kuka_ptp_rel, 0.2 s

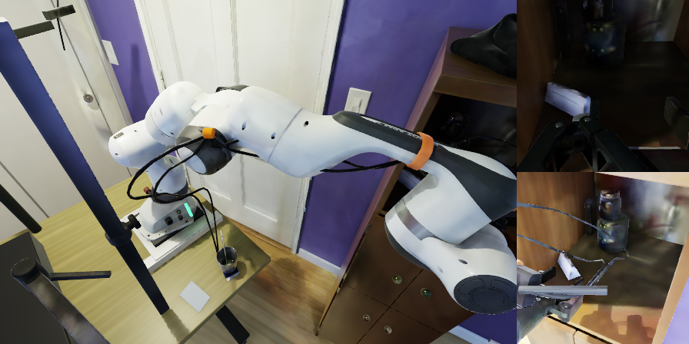R joints -86 49 14 -60 63 99 74, 695 396 371, -22 93 -30, 97 23 -1, 65. Camera 661 -224 811, -53 52 -67, 70 71 0

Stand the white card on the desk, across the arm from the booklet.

PTP_REL {A1 1.26, A2 1.37, A3 0.29, A4 1.29, A5 -1.30, A6 -2.35, A7 -0.88}
GRIP(24.6)
